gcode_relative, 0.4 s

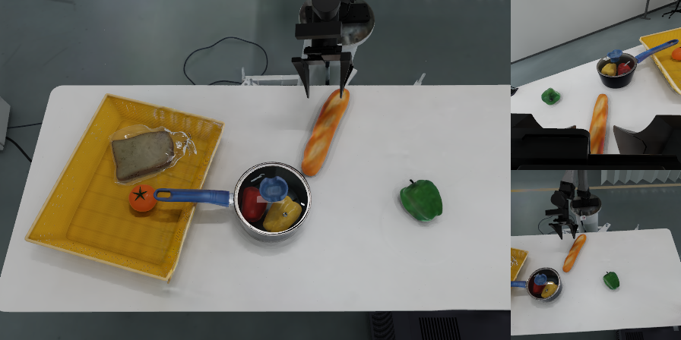R 397 -121 136, 87 -9 -49, -24 -93 -26, 74. Camera 904 -319 853, -40 3 -91, 6 100 0

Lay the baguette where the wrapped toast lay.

G91 G1 X0.7 Y-0.3 Z0.8
